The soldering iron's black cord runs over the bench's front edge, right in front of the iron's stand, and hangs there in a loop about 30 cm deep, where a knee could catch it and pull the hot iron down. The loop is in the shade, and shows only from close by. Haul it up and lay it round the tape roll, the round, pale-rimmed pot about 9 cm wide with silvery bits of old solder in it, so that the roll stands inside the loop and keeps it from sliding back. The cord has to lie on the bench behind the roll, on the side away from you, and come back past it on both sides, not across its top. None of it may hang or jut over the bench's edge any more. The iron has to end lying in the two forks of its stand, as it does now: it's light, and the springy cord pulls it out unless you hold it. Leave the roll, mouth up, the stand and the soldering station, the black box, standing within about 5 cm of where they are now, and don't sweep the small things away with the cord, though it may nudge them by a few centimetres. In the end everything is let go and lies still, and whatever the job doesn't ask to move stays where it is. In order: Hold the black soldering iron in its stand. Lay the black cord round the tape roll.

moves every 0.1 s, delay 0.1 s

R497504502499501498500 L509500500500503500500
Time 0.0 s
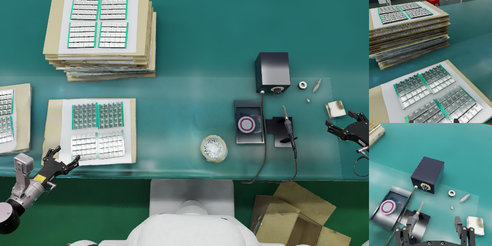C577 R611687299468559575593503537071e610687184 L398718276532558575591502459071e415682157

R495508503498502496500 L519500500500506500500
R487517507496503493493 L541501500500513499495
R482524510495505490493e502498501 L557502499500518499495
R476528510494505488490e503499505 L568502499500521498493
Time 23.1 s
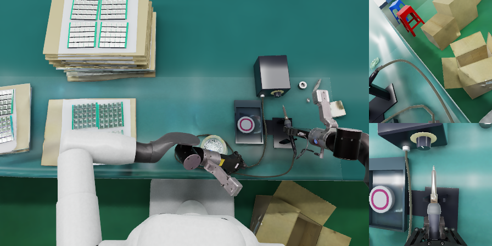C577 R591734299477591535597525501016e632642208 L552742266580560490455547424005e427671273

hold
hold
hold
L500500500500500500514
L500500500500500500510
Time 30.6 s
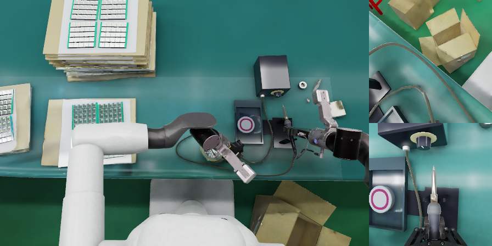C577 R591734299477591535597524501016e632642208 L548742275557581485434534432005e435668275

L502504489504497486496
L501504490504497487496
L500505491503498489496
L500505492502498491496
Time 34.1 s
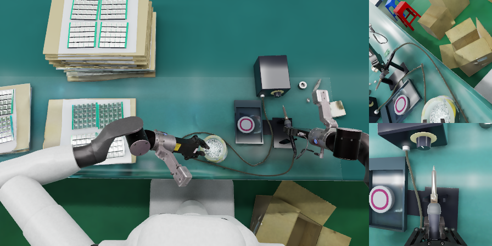C577 R591734299477591535597524501016e632642208 L513721279577563495451555432024e391661252

L460473518e481487474
L467477516e486492478
L478485510
L485491507
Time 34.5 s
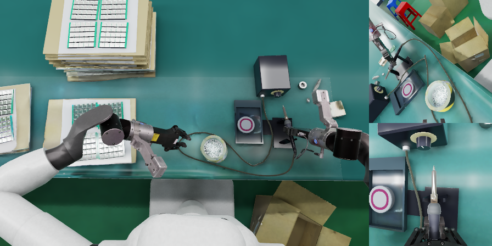C577 R591734299477591535597524501016e632642208 L498711285577563495451555433024e384656243

L493495504
L497497504
L499498502
L500498502
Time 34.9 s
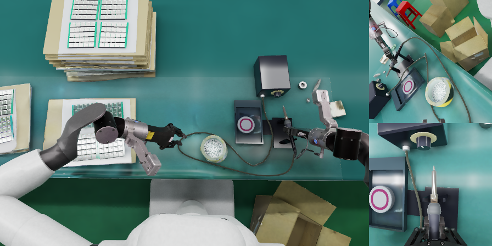C577 R591734299477591535597524501016e632642208 L495710286577563496451555433024e383655241

L500498502
L500499502
hold
hold
hold
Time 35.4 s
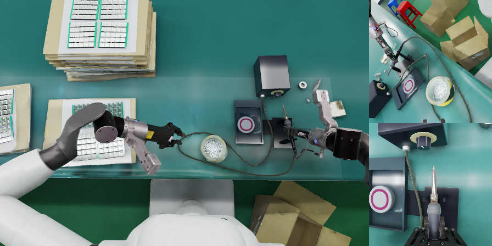C577 R591734299477591535597524501016e632642208 L495710286577563496451556433024e383655241

hold
R500500500500500500514
hold
hold
R497499499500500501493
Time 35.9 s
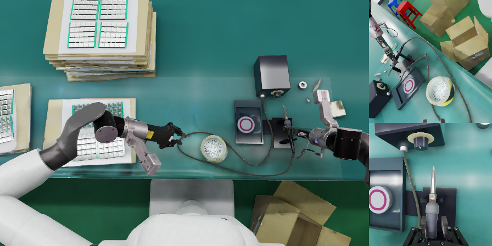C577 R592734300478591535597523500027e632642208 L495710286577563496451556433024e383655241

R497499499500500501491
R497499499500500500493
hold
hold
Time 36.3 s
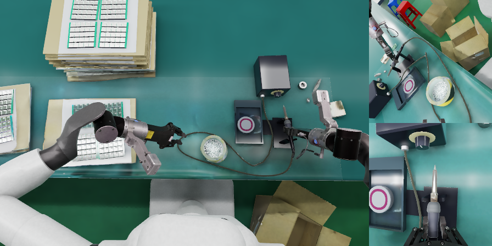C577 R591734299478591535597524500020e632642208 L495710286577563496451556433024e383655241

hold
hold
R500500500500500500512
R500500500500500500512
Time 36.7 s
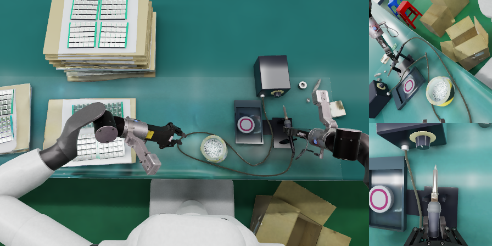C577 R591734299478591535597524500021e632642208 L495710286577563496451556433024e383655241

R500500500500500500509
hold
hold
hold
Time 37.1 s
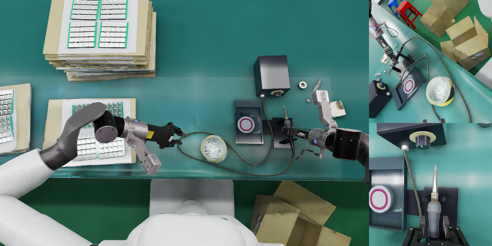C577 R591734299478591535597524500031e632642208 L495710286577563496451556433024e383655241

hold
R500500500500500500510
R500500500500500500510
R500500500500500500507
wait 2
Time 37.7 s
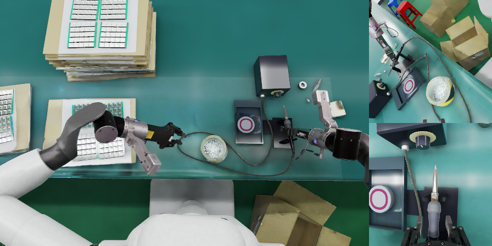C577 R591734299478591535597524500040e632642208 L495710286577563496451556433024e383655241

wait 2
R501495498
R503490497
R506478493
R508468489
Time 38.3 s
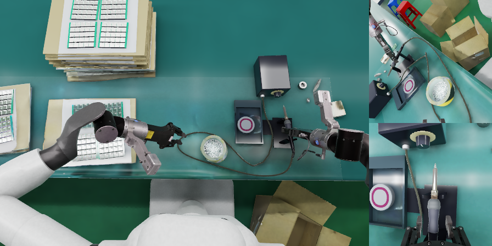C577 R592732298478591535597524500040e632642205 L495710286577563496451556433024e383655241

R510463488
R510463489
R509468491
R507473493
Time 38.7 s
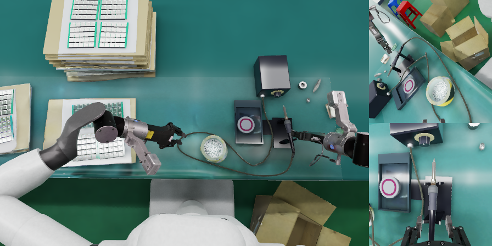C577 R595718292477591534597524500040e631641195 L495710286577563496451556433024e383655241

R505482495
R503488497e499493494
R501494499e499492498
hold
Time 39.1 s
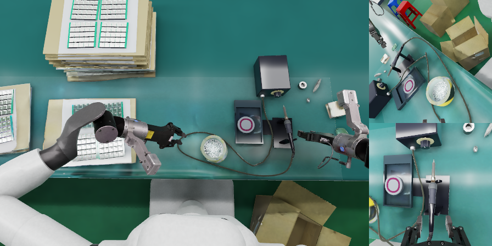C577 R597711291478591536597524500040e630641191 L495710286577563496451556433024e383655241

R500502498
hold
hold
hold
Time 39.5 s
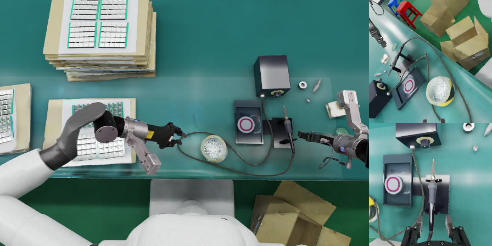C577 R597711290478591535597524500040e630640191 L495710286577563496451556433024e383655241

hold
hold
hold
hold
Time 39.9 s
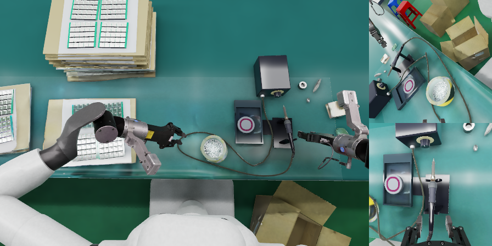C577 R597712290478591535597524500040e630640191 L495710286577563496451556433024e383655241

hold
hold
hold
hold
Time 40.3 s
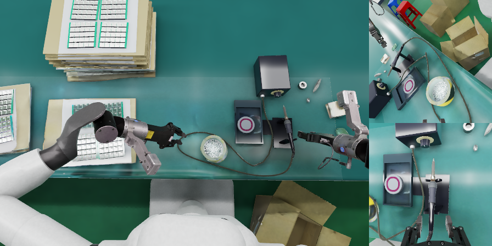C577 R597712290478591535597524500040e630640191 L495710286577563496451556433024e383655241

hold
hold
hold
hold
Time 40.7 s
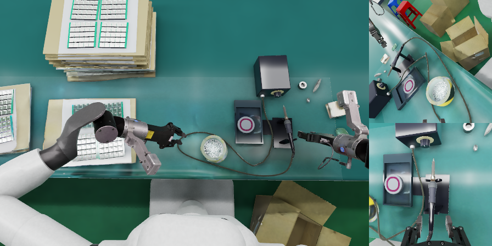C577 R597712290478591535597524500040e630640191 L495710286577563496451556433024e383655241

done
